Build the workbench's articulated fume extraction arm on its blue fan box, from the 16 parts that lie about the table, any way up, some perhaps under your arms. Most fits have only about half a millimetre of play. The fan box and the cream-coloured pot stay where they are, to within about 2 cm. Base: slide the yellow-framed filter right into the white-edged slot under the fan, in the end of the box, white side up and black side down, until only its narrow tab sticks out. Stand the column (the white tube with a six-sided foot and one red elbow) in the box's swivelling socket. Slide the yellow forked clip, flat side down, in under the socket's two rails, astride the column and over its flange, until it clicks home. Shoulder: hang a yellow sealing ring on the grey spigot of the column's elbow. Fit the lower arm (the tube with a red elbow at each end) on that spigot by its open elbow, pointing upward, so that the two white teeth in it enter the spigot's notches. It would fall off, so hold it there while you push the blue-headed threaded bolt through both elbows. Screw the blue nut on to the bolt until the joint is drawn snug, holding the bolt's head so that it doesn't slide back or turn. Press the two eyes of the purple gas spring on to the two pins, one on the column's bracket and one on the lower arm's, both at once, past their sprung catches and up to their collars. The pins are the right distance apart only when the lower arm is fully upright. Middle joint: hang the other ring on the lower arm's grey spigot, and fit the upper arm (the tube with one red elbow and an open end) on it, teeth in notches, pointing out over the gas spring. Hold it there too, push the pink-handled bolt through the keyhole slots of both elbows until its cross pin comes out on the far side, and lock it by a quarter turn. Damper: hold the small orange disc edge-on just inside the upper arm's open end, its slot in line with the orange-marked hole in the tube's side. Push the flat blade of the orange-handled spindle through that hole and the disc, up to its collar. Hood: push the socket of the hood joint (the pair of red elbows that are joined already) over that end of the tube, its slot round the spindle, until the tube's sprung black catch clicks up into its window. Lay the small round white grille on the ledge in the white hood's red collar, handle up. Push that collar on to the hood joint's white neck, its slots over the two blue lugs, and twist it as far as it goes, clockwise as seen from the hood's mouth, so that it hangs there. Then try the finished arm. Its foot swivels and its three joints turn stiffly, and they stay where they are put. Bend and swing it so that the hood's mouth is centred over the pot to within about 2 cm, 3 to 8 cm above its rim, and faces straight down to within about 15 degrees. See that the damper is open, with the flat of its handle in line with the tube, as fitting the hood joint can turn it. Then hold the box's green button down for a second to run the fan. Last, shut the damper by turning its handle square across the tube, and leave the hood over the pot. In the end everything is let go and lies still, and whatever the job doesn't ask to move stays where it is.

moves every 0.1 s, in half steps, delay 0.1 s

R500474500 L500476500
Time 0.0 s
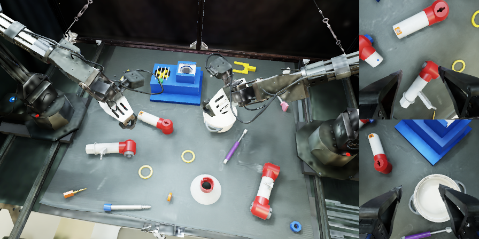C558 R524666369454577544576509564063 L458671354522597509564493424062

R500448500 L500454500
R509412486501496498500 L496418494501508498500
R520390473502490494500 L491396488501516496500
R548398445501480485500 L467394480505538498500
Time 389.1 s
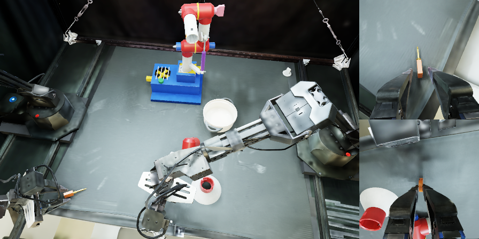C558 R491690300499600500406499534006 L414693303567568529540499409027

hold
hold
hold
L500500500500500500474
L500500500500500500474
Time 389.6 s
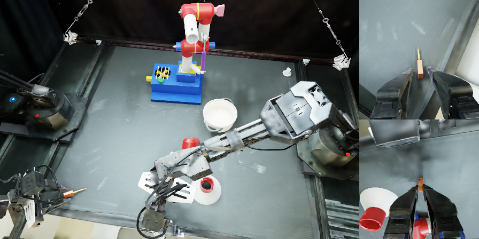C558 R491690300499600500406499534006 L414693304567568529541499409020

L500500500500500500488
L500500500500500500494
L501500503500500500494
L500500500500500500494
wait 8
L500484500
L500468500
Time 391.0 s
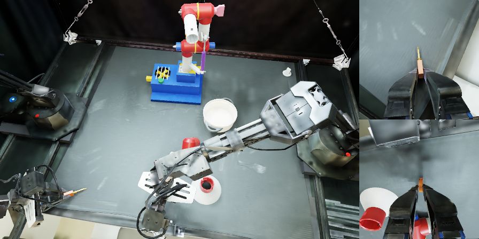C558 R491690300499600500406500534006 L414693304567568529541499409007

L505444508501496504494
L508430513502492511495
L519448537506478530495
L523472555509468546495
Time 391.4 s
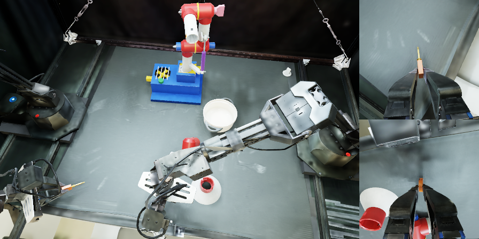C558 R491690300499600500406500534006 L415686307562570534544505410007

L521484559506464555495
L513484553500464558495
L505484540493468555494
L499482532487472553494
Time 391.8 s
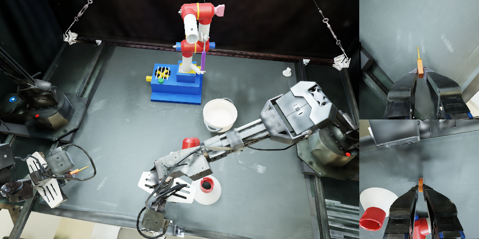C558 R491691300499600500406500534006 L418683318527583548556527421007

L499476521478474549494
L499472515472476547494
L502468505464476546495
L504466499460476545495
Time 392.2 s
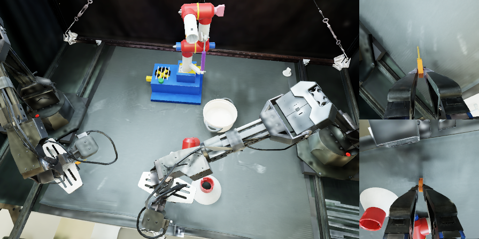C558 R491691300499600500406500534006 L418680322492592538557536426007

L512458491451478540495
L516456486447480534494
L526450482440480525495
L533446478436480519495
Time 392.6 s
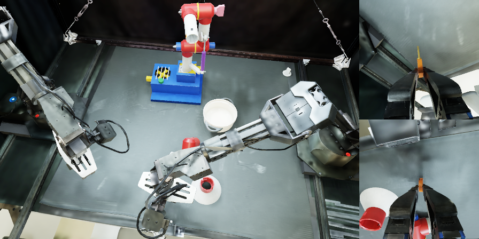C558 R491691300499600500406500534006 L421672321463593504558526423007

L548442479433478510495
L559438479432478501495
L569434485431476490494
L578432490431476484495
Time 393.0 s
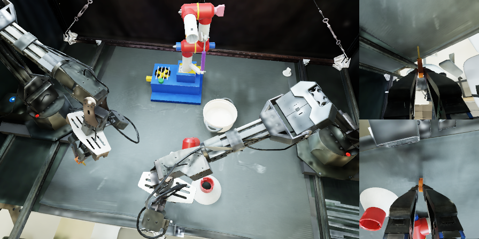C558 R491691300499600500406500534006 L429663319461586467565501424007

L589426502435472474495
L596424511438470467495
L602422524443468458495
L606422536449466454495
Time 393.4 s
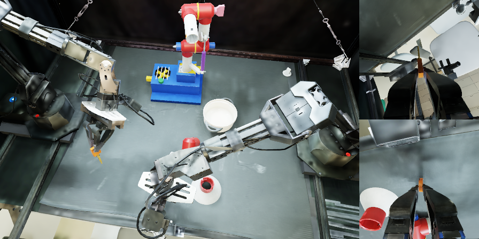C558 R491691300499600500406500534006 L445651321482570431572463442007

L603422550457464448494
L601422562462460446495
L565448543476474466494
L532472518488486485495
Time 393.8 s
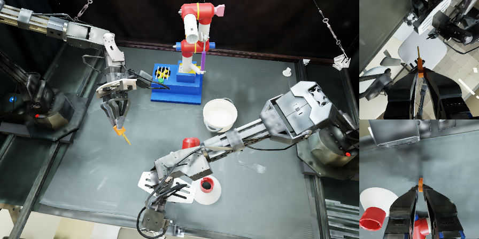C558 R491691300499600500406500534006 L462639330516552416566431470007

L508488496496498494494
L504490495
L504490495
L504490495
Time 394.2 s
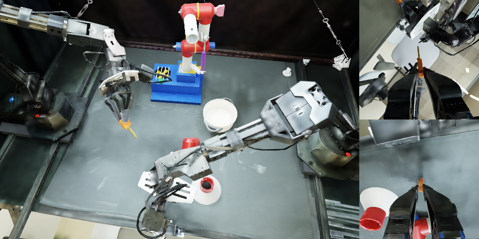C558 R491691300500600500406500534006 L464637332521548415565428475007

L502494494
L501496496
L501496496
hold
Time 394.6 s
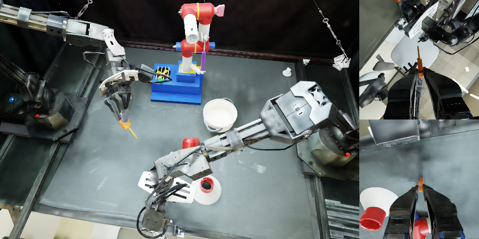C558 R491691300500600500406500534006 L464637331521548415564427475007

hold
L530474534492486480494
L559452566486472461494
L575440599485458452494
L570442611487454453495
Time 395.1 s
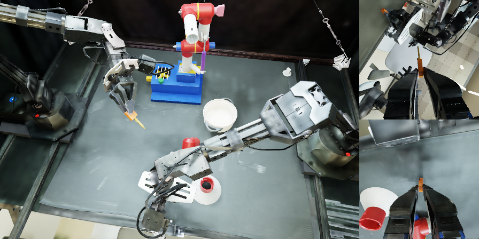C558 R491691300500600500406500534006 L471631337535539415553417483007

R501482498 L556444614491454454495
R500460500 L549446616495454456494
R500438517508506501495 L538448618498454459494
R497418531514510503495 L531450620502454460495
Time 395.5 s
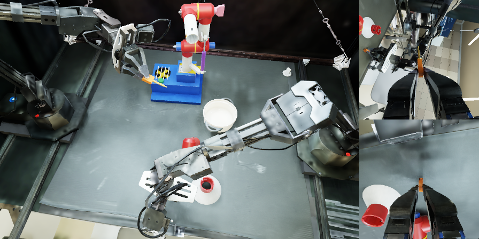C558 R493688301502600501406501534006 L481620357566521428527404497007

R504422570531522507495 L521458607502460467494
R513436605546532508495 L513466594503464474494
R518444619553536511495 L505478574502472482494
R521444625555536512495 L500484559501478485495
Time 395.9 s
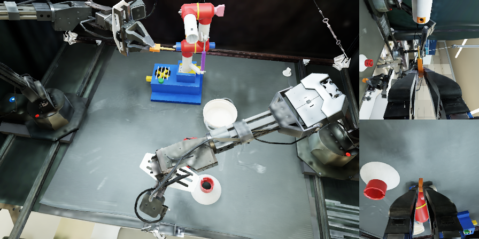C558 R495676316501597526414488549006 L485612377585505448505400498007

R520438616554534515495 L500492536501486492495
R520434609553532519495 L498500516499494497495
R520426603553530524495 L498506506
R519418600554530526495 L499508504
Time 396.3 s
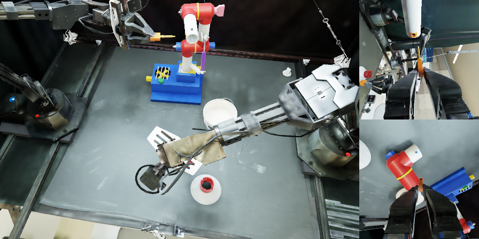C558 R499666336500584555428462558006 L485610381588502452501400498007

R520406599556528529495 L499506504
R520398599558528534495 L499508504
R520392590558526538495 L499506504
R522386585560524541495 L499504502
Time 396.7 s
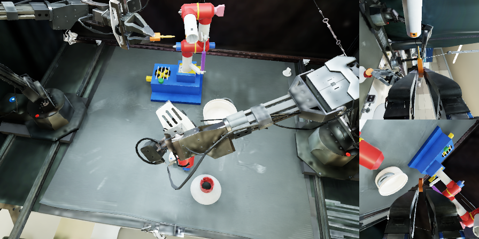C558 R502652350498564577446435553006 L485610381588502453501400498007

R522382574558522545495
R523378566559518547495
R523380553557514548495
R521382542555510548495
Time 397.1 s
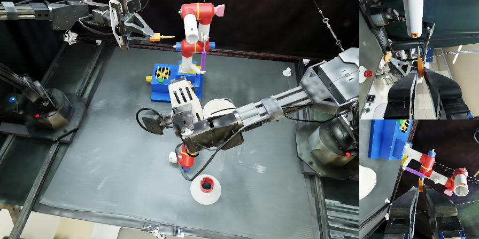C558 R506633363497533594473409531006 L485611381588502453502400498007

R519396530548504543495
R517406523542502537495
R512434526531502526495
R507456528521500518495
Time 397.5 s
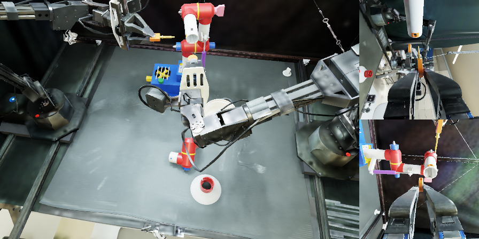C558 R510616368495506600497400506006 L485611381588502453502400499007

R501478520512500509495
R500486511507500505495
R497492501
R498496499
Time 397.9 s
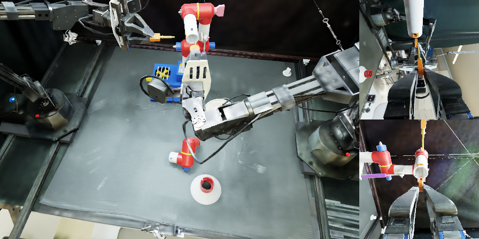C558 R511612372496501600502400501006 L485611381588502453502400499007

R498496499
R496496499
R498494499
hold
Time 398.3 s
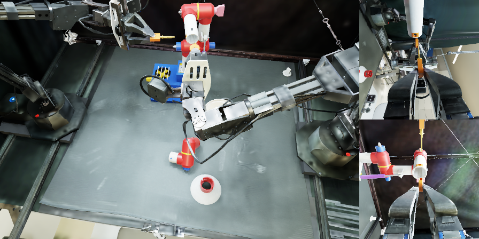C558 R511612372495499600503400499006 L485611381588502453502400499007

hold
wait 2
R499502504
R497502508
R498504512503500499495
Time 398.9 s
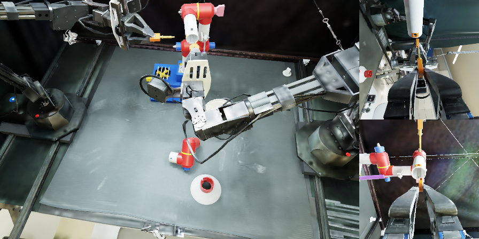C558 R511611372495499600503400499006 L485611381588502453502400499007

R497504514
R498506516
R498506516
R499508515503502497495
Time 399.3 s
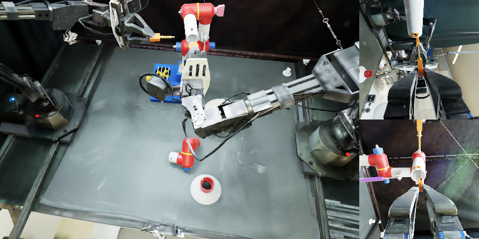C558 R510611373495498600503400498006 L485611381588502453502400499007

R497508514
R497508514
R497512514503500497495
R497512509
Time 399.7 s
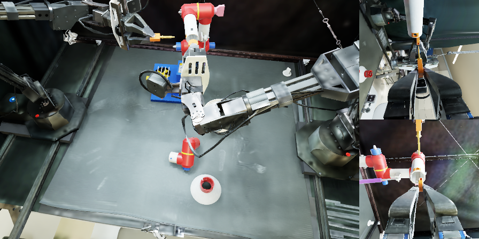C558 R510611376495496600504400496006 L485611381588502453502400499007

R498510506
R497510503
R497510501
R497510501
R499510504
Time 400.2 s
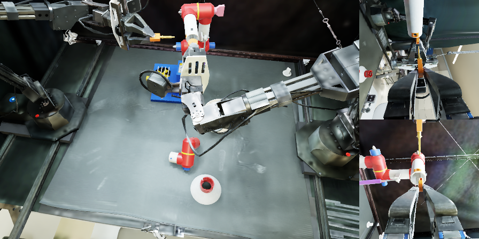C558 R510612376495495600503400496006 L485611381588502453502400499007

R499508502
R499504502
hold
hold
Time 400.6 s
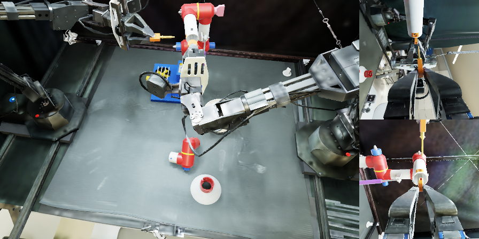C558 R510612376495495600502400496006 L485611381588502453502400499007

hold
hold
hold
R501500503
R501500503
hold
hold
hold
hold
hold
hold
hold
R500498500
hold
hold
hold
hold
hold
hold
R502498501
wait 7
R502498507
R500498513
R498500512
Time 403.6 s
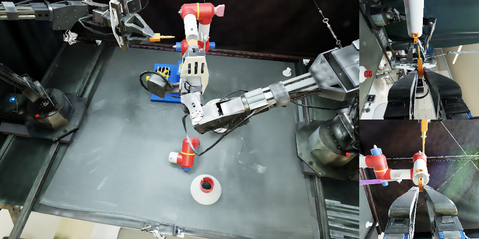C558 R510613377495496600502400496006 L485611381588502453502400499007

R499500508
R498498506
R498500506
R500498506
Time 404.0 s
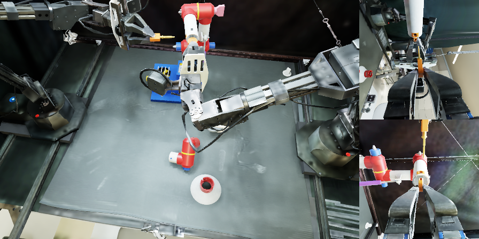C558 R510613379495496600502400496006 L485611381588502453502400499007

R499500504
R499498504
hold
hold
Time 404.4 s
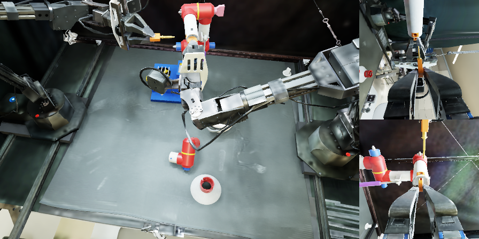C558 R510613380495496600502400496006 L485611381588502453502400499007

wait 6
R500500506
R500498513
R500500513
R500500513
R499500508
